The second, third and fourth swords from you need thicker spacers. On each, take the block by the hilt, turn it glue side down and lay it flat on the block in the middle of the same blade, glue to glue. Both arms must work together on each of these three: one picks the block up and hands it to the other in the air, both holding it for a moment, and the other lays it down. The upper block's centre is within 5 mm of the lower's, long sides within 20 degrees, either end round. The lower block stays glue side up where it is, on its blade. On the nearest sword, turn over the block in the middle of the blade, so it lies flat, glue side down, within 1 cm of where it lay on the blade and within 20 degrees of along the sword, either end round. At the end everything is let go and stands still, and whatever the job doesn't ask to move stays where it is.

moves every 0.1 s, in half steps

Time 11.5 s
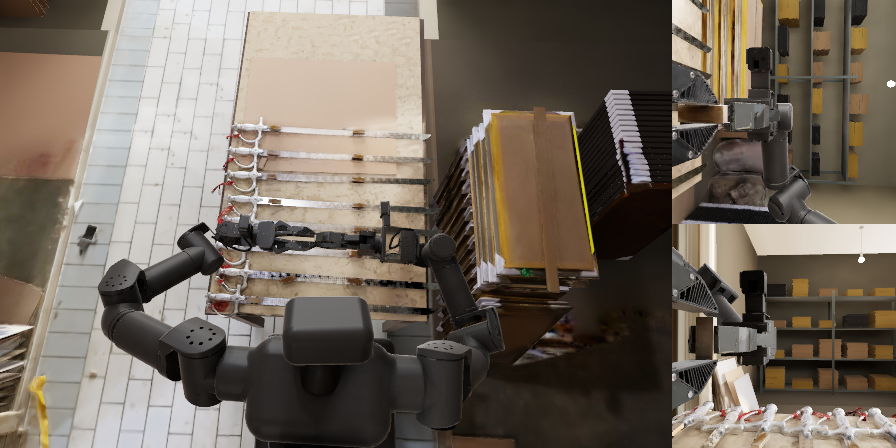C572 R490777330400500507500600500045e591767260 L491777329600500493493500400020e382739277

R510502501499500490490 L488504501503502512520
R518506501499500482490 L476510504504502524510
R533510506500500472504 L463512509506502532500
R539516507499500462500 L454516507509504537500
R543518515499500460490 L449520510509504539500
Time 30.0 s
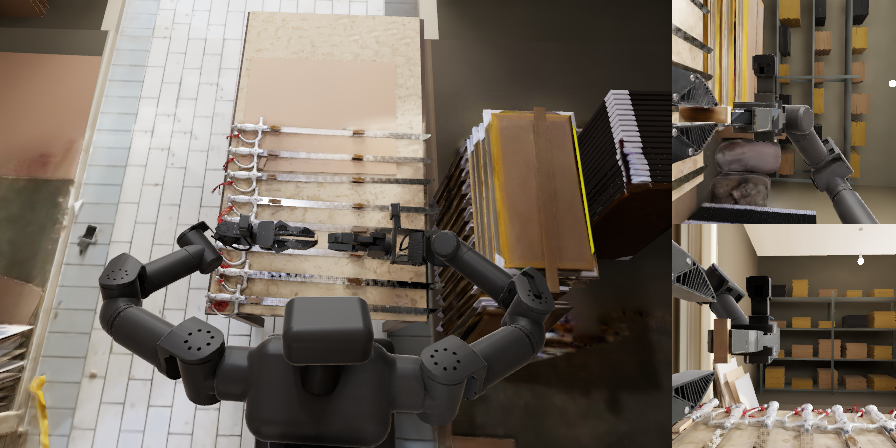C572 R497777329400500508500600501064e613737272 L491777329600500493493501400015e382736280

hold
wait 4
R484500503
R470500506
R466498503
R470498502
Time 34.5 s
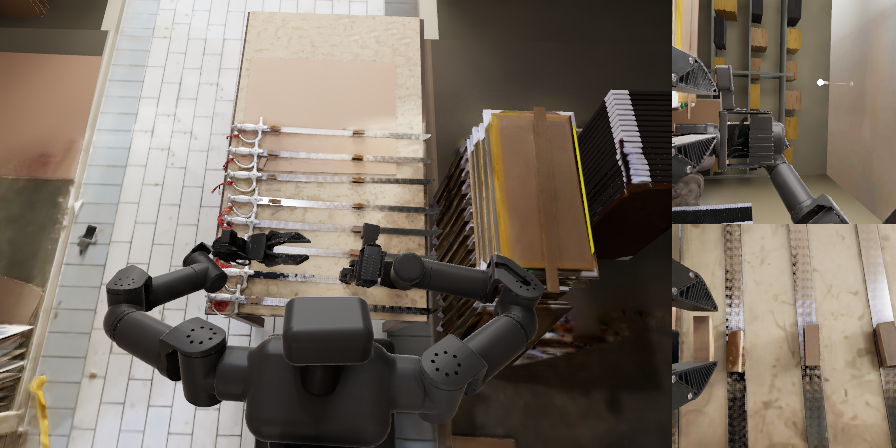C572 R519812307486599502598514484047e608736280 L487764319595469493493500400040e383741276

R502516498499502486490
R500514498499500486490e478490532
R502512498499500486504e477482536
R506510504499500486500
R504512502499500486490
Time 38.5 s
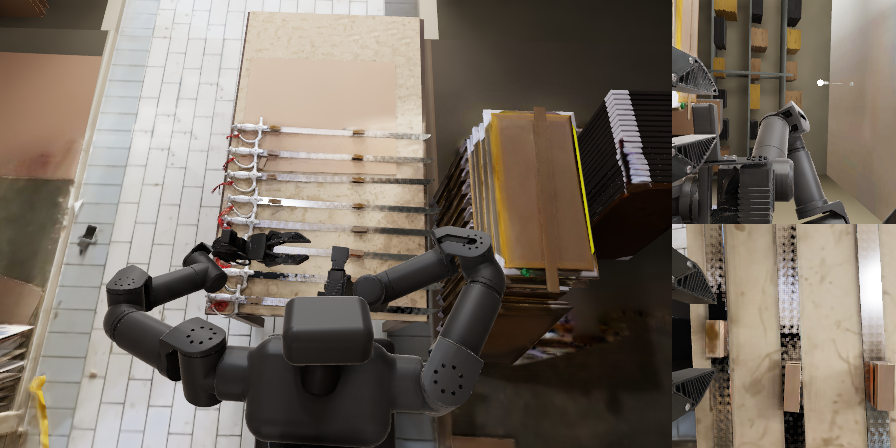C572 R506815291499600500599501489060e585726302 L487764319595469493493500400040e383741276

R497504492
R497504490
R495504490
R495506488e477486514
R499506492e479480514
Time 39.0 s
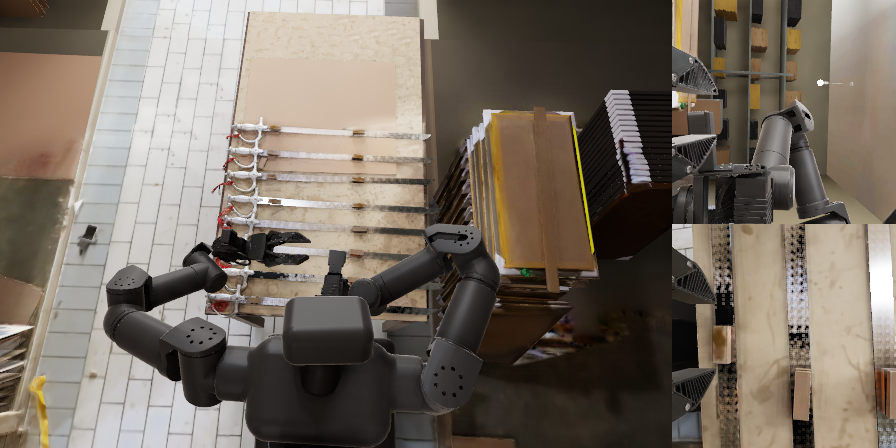C572 R505816288499600500599501489060e581724305 L487764319595469493493500400040e383741276

hold
R504500502
hold
hold
hold
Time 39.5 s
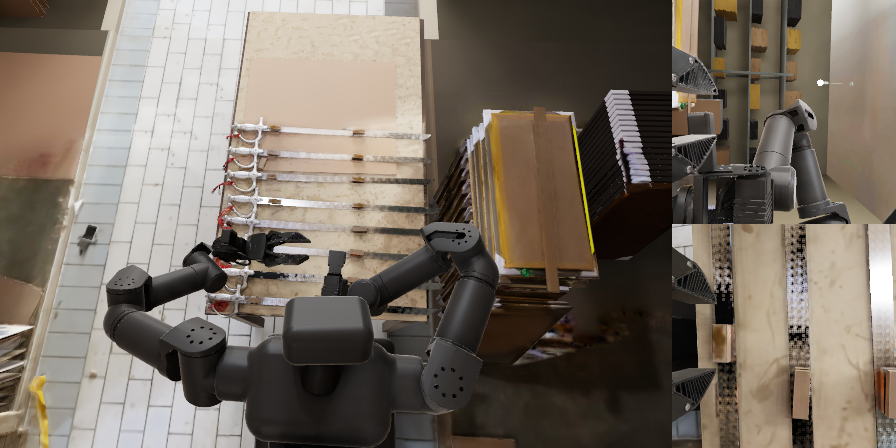C572 R505816288500600500599500490060e580723305 L487764319595469493493500400040e383741276

hold
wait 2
R500512500
R502526500
R504532500
R504532500
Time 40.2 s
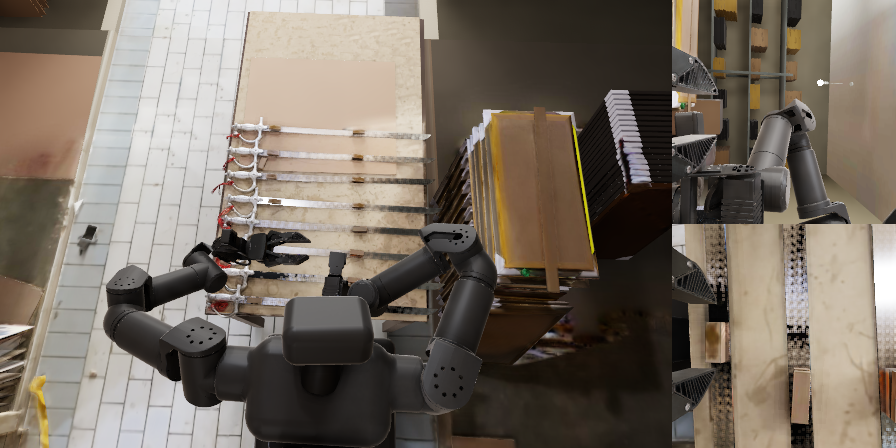C572 R505820288500600500599500489060e580724305 L487764319595469493493500400040e383741276

R502526500
R502522500
R500516498500500498493
R500512500500500498493
R500508500500500500473
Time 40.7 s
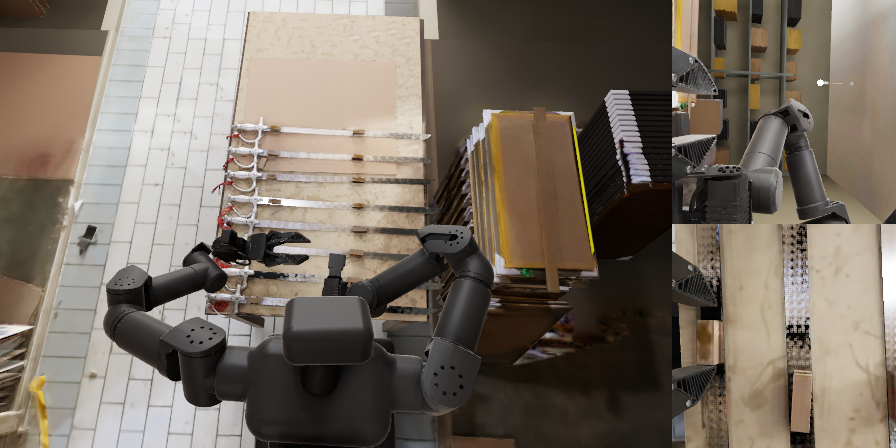C572 R505824288500600500599500489053e579726305 L487764320595469493493500400040e383741276

R502506502500500500477
R502504500500500500484
R502502500500500500493
R502492502500500504493
R502482502501500510493
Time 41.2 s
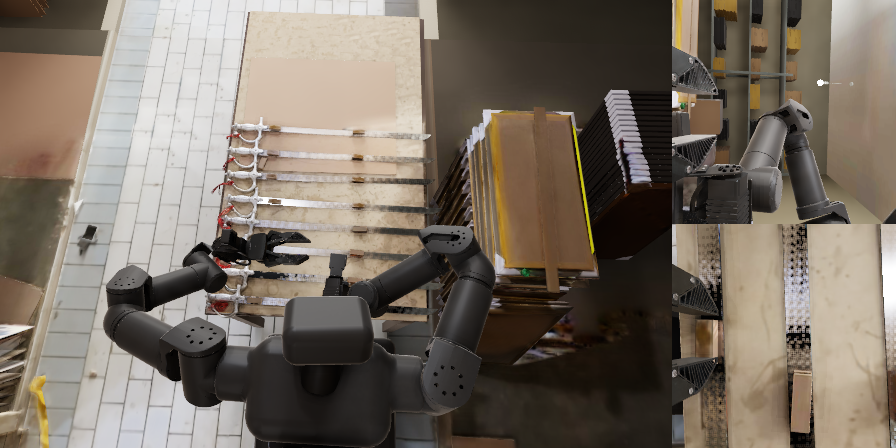C572 R505824288499600500599501490040e580726305 L487764320595469493493500400040e383741276

R499464508502500524490
R497452514505500536490
R500446522505500540490
R502446522503500540490
R502448530505502538490
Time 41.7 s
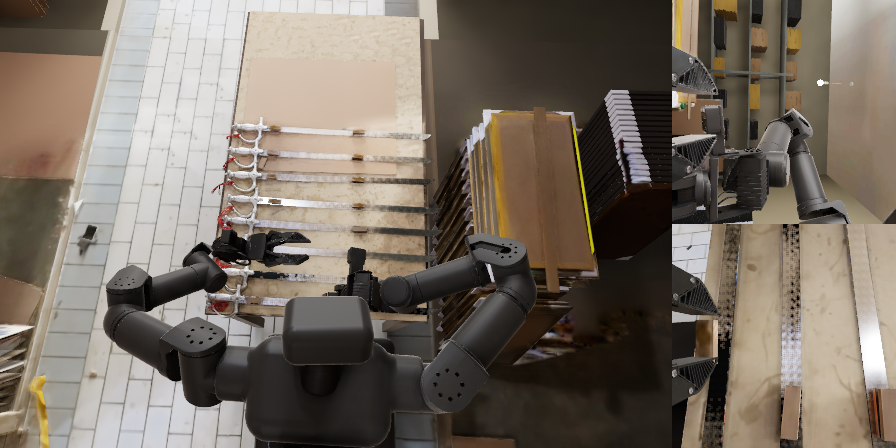C572 R503812292465594502593535491040e603718292 L487764320595469493493500400040e383741276

R503450534505502538490
R501450534505500540490
R503452538505502538490e562490421
R503454540505502538490e549496428
R501454540505502540490
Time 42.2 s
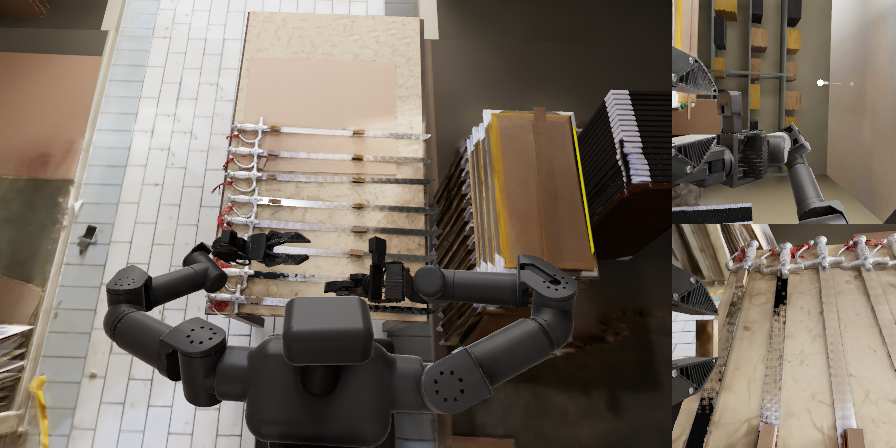C572 R502799299433574505574567493040e618714275 L487764320595469493493500400040e383741276

R503456540505502538490
R501456540505502538490
R499456542505502538490
R499460540503502536490
R497460536503500536490
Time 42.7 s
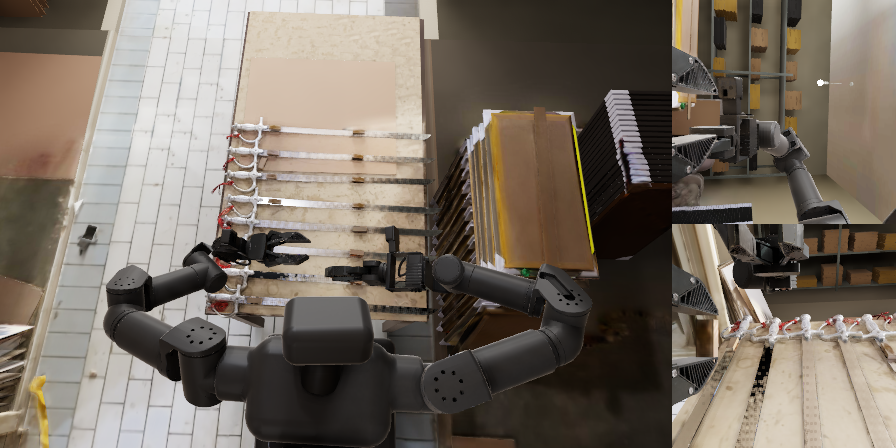C572 R500786308411545507545589495040e622713269 L487764320595469493493500400040e383741276

R497460534505500538490
R493460535505500538490e494522506
R490462533503500538490
R486460531503500538490
R486462527503498538490
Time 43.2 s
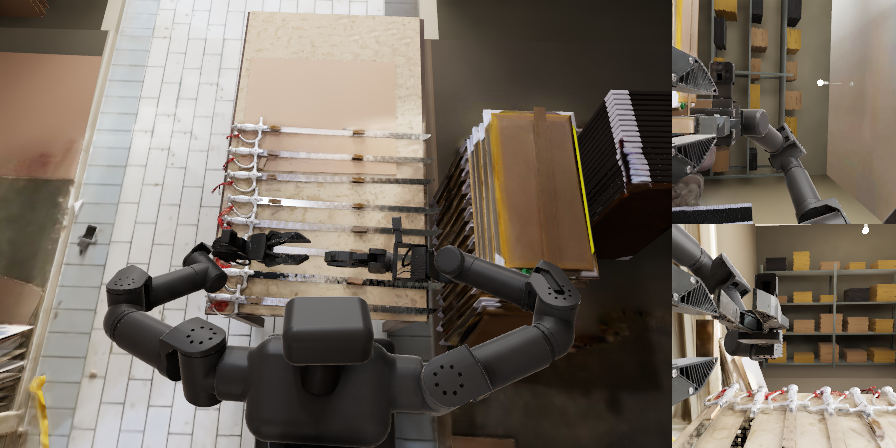C572 R498775316401513508513599499040e620718271 L487764320595469493493500400040e383741276

R483464519503498538490
R481470515503500538490
R483480509502500532490
R486490503502500526490
R494498500501500514490e488526503
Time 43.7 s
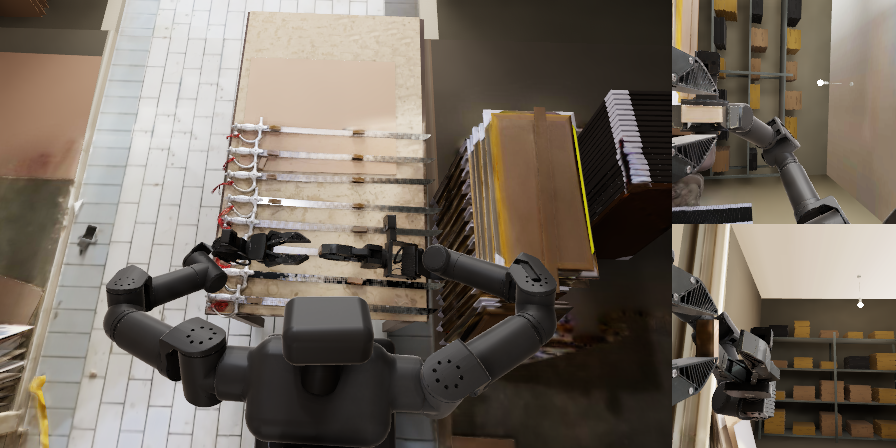C572 R493766319402480507480598502040e614725278 L487764320595469493493500400040e383741276

R498504500e498516496
hold
hold
hold
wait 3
L514502499
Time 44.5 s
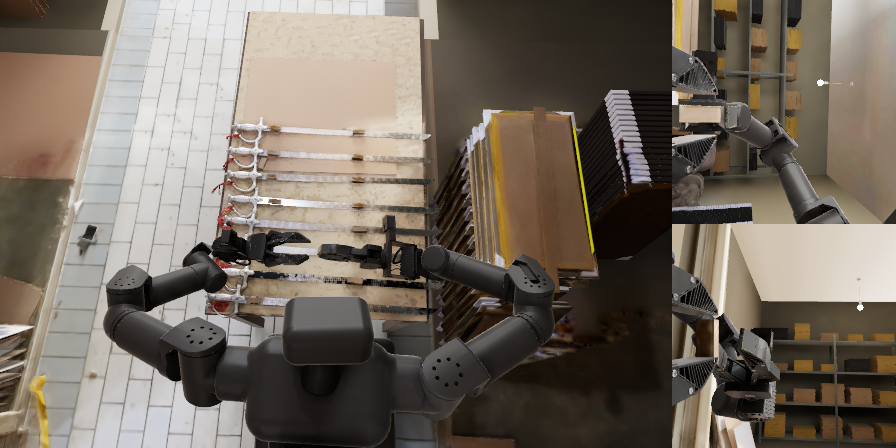C572 R493766319402479507479598502040e614727277 L487764320595470493493500400040e383741276

L528506498
L534504495500500498496
L530504496
L522504496500500500492
L516504497500502500494
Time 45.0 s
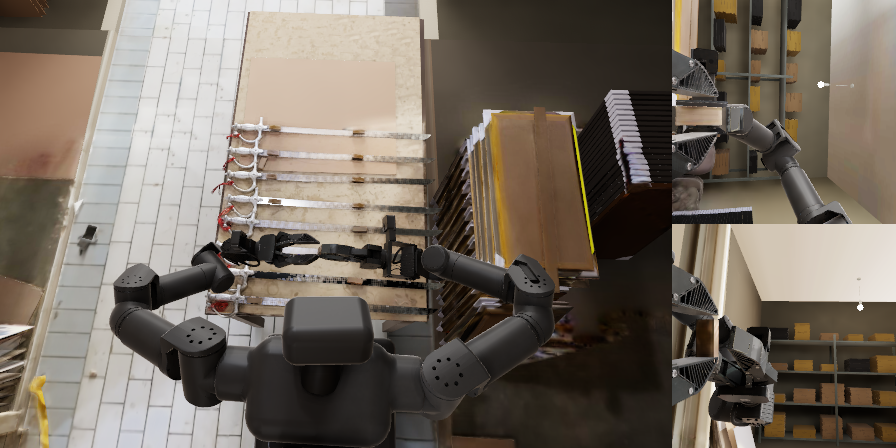C572 R493766319402479507479598502040e614727277 L493765319595469494494500400036e385744277

L508502497500502500476
L504500498500500500479
L502500498500500500485
L502500498500500500495
L502500498500500500495
L502500500500500500495
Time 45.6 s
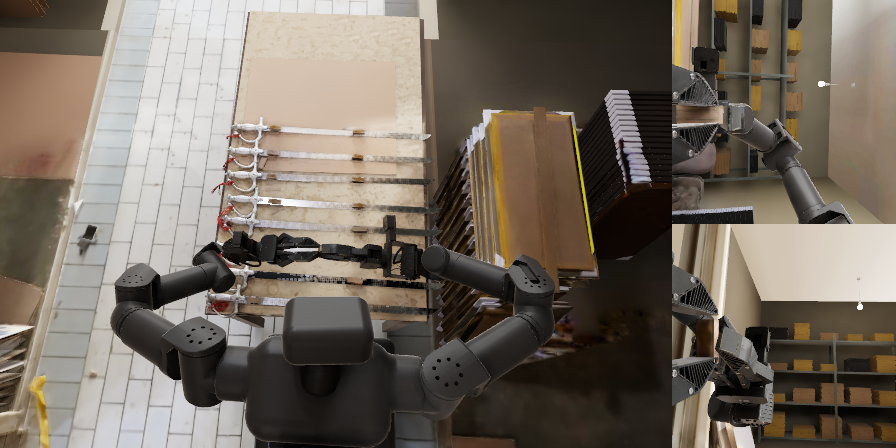C572 R493766319402479507479598502040e614727277 L494765319595469494494500400018e385744277

R500500498500500500519 L500500498500502500505
R500500498500500500519 L500500498
R512500499500500500515 L494506496500500504500
R524500498500500500506 L485512491501500510500
R544500499 L490528477502500524500
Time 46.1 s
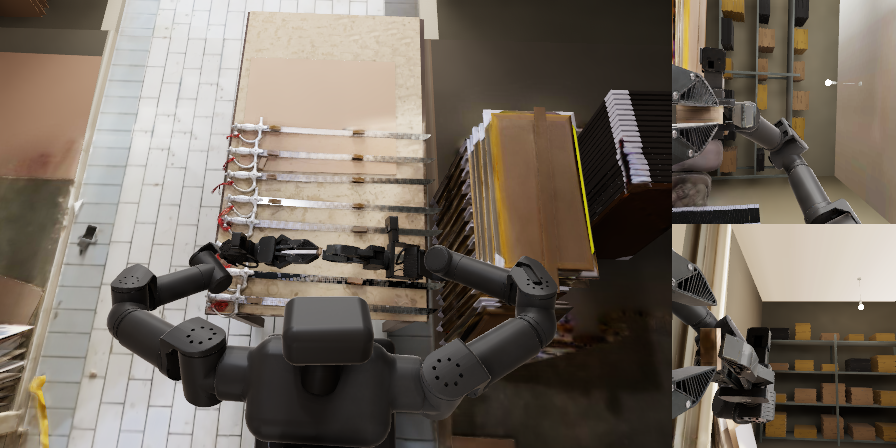C572 R495767318402479507479598501057e615726276 L493767318596473493493500400017e384743277

R558500500 L500540468503500536500
R566500503 L507544461503500540500
R566500501 L513542461503500540500
R568500501 L517542459503502538500
R568500501 L517540461503502538500
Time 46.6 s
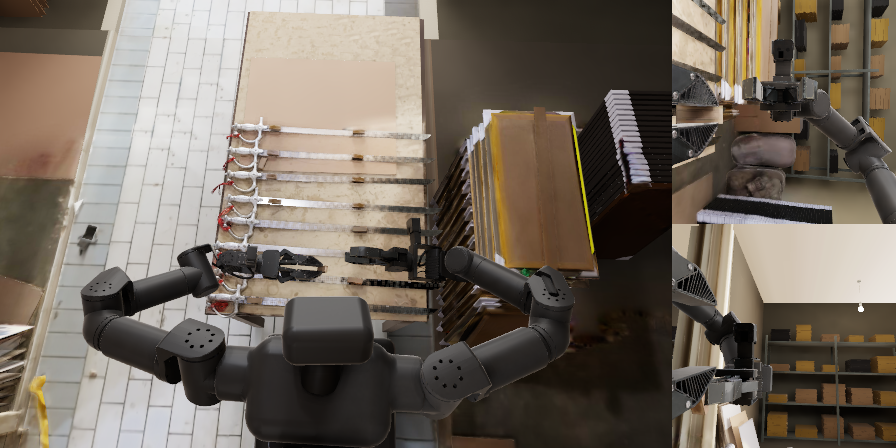C572 R511767317402479507479598501057e620722270 L495779309599508494494500400017e376731271

R560500501 L519542460503500538500
R552500502e512498473 L521542460505500538500e489482483
R528500502e507502481 L521542460503502538500
R510498505 L523540462503502538500
L523542464503502538500
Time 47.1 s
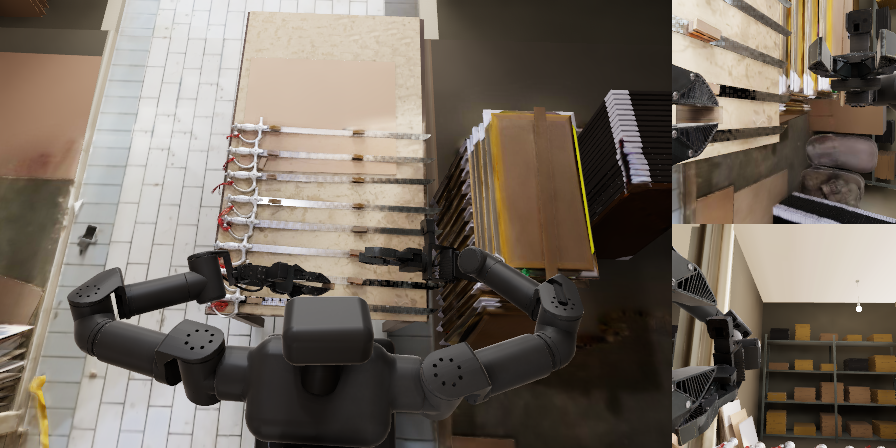C572 R521767317402480507480598502057e622721265 L500794299590544495494500400017e373726269

L525540464503502538500
L526542466503502538500
L526538468505504536500
L517520481504504520500
L515516487501504516500e532530532
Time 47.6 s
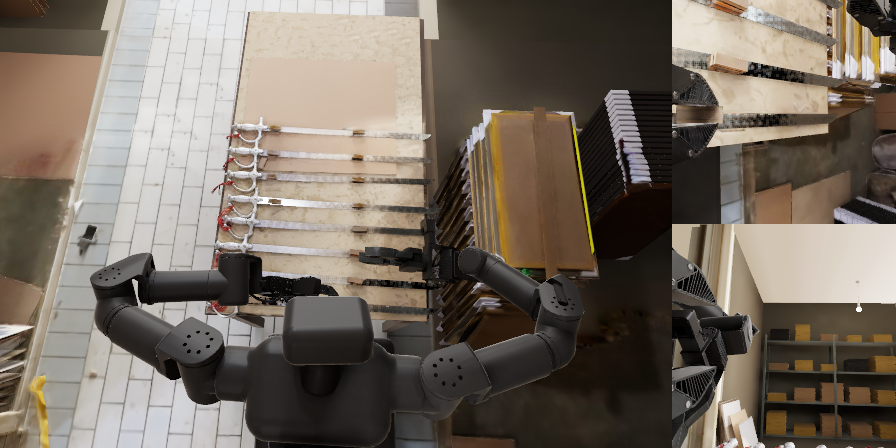C572 R521767317402479507480598502057e622721265 L504805292570571496494500400017e382733281

L507530489502500522500
L517522483501502518500
L511520487501502514500
L508516493501500512500
L504514496499500512500
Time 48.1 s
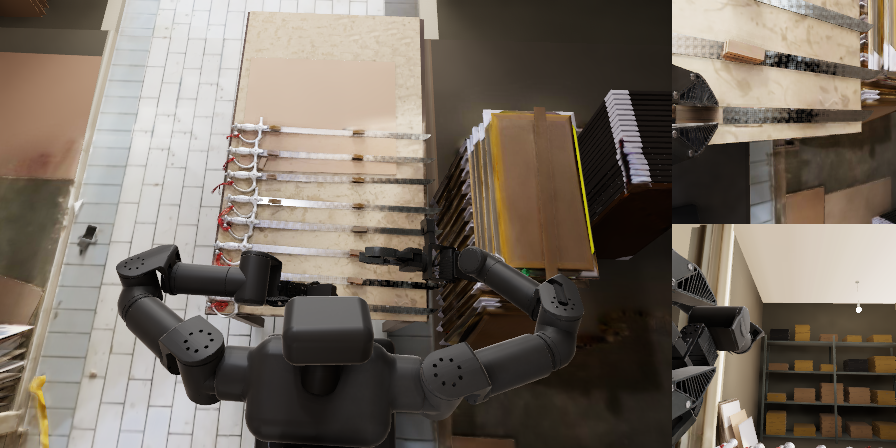C572 R521766317402479507479598502057e622721265 L506812289558581497494501400017e391740289

L506510498499502510500
L504510502501500508500
L502510502501500508500
L502510498501500508500
L504510498501500508500
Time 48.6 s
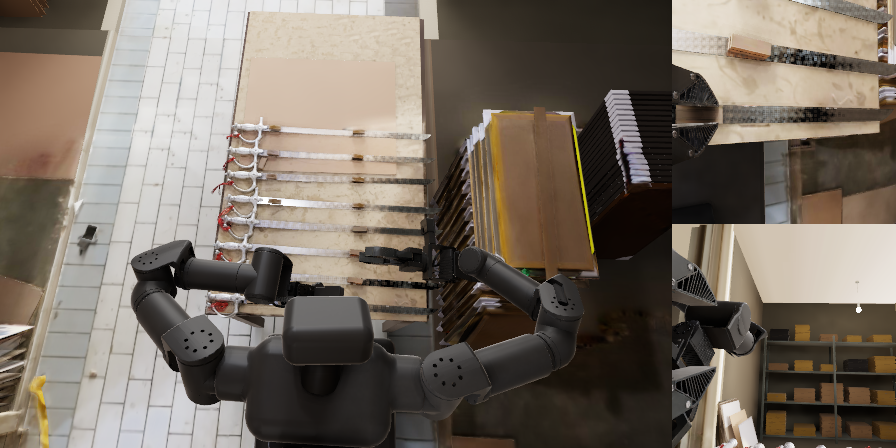C572 R521766317402479507479598502057e622721265 L506815289551586497493501400017e397743293

L504506498
hold
hold
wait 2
L500510498
L502520498
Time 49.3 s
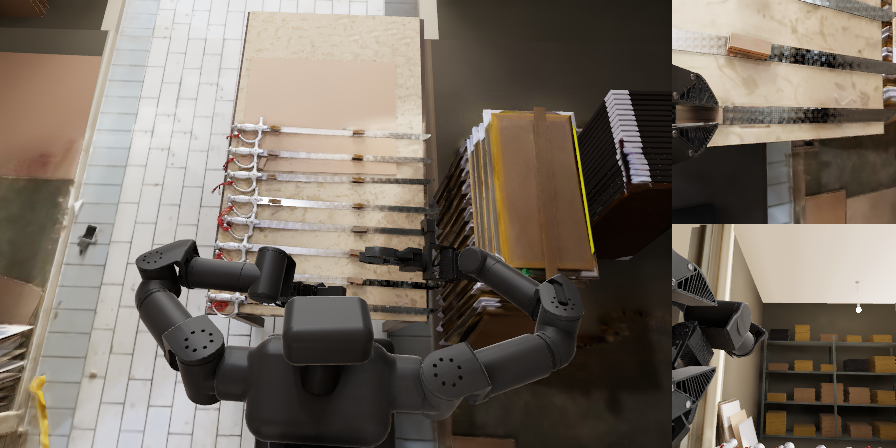C572 R521766317402479507479598502057e622721265 L507816289550586498493501400017e399744294

L500526494
L500526494
L500522494
L500518496
L500512496
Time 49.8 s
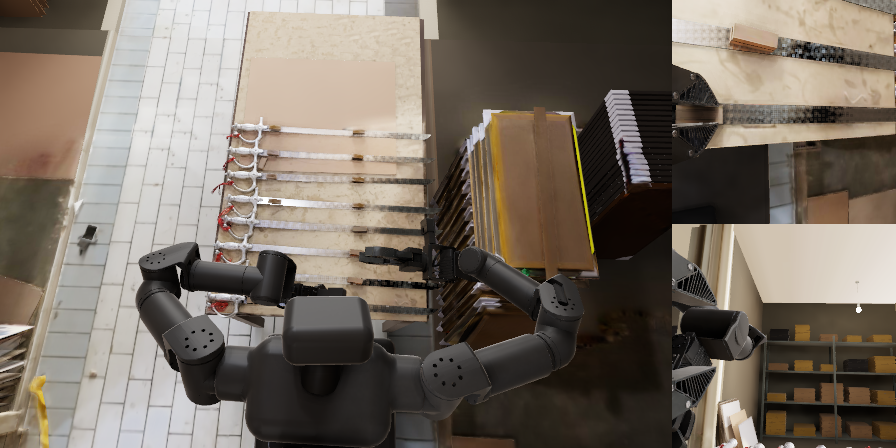C572 R521766317402479507479598502057e622721265 L507821289550587497493501400017e399746293

L500508496
L500506496
L500504498
L500502498500500500517
L500502498500500500517
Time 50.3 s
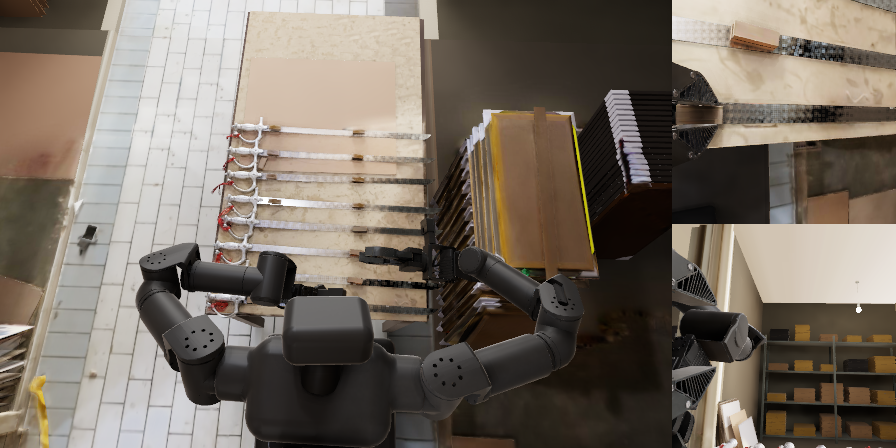C572 R521766317402479507479598502057e622721265 L507822288550587497494501400024e399745292

L492488499500500500514
L486472501500500500505
L471454514
L462442523
L450440532
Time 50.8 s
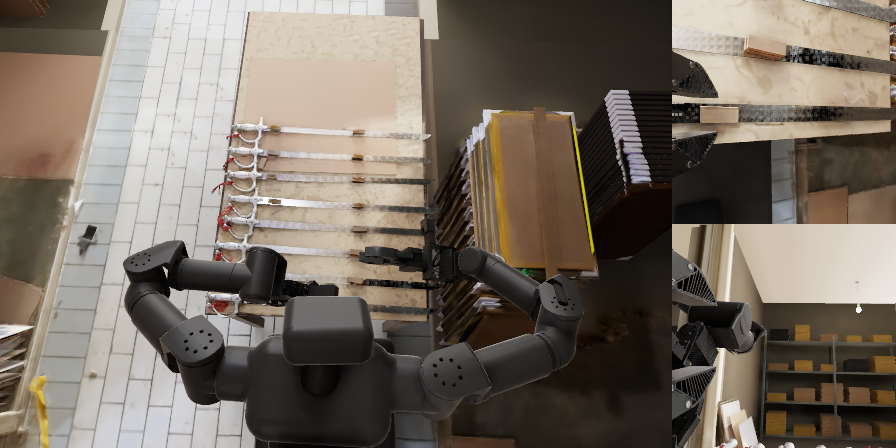C572 R521766317402479507479598502057e622721265 L500813289550587496493499400033e393739291

L445442536
L449448536
L455454536e458458469
L468464526e470472476
L479474518
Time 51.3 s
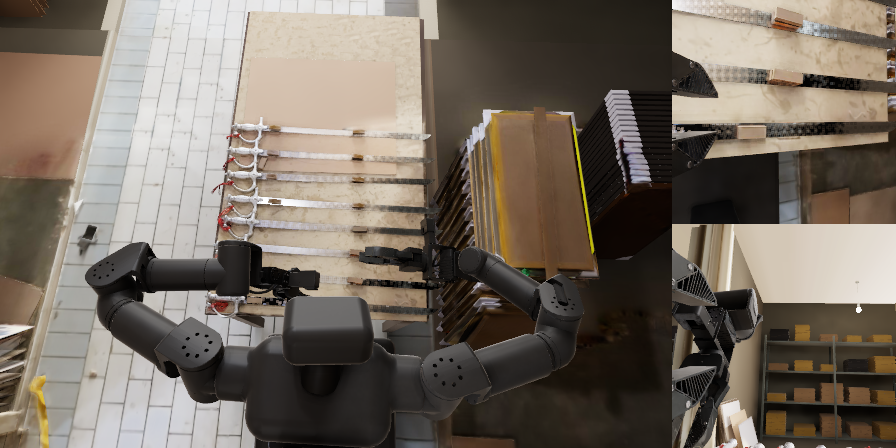C572 R521766317402479507479598502057e622721265 L490803296550587497493500400033e383728286

L493486509
L498494506
hold
hold
hold
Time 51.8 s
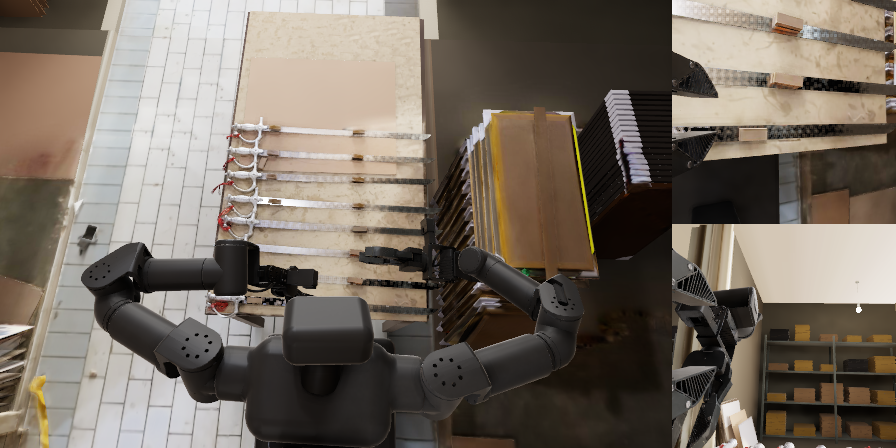C572 R521766317402479507479598502057e622721265 L489801297550587497494501400033e382727285

hold
hold
hold
hold
hold
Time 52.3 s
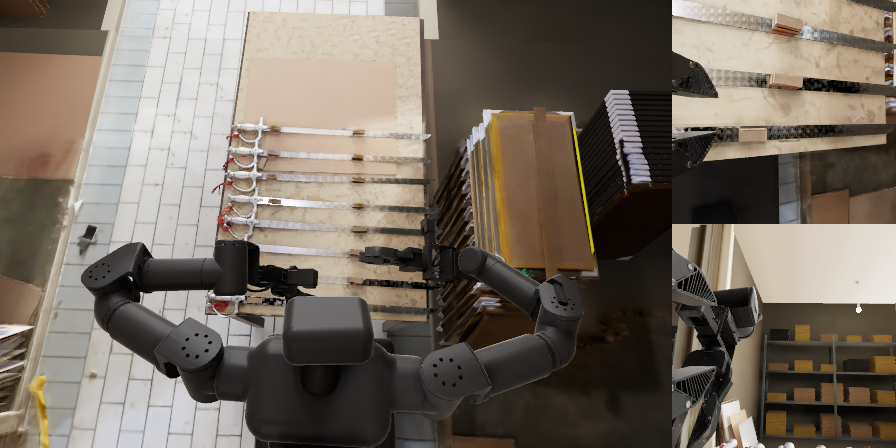C572 R521766317402479507479598502057e622721265 L489801297550587497494501400033e382727285

hold
hold
hold
hold
hold
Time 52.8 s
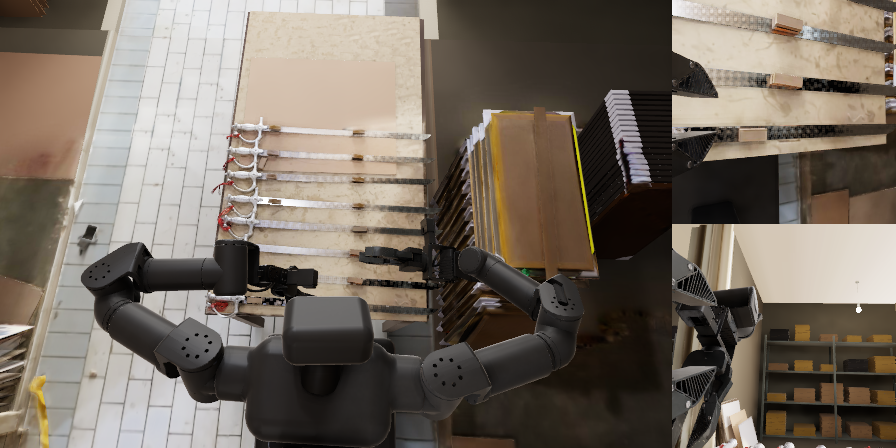C572 R521766317402479507479598502057e622721265 L489801297550587497494501400033e382727285

done
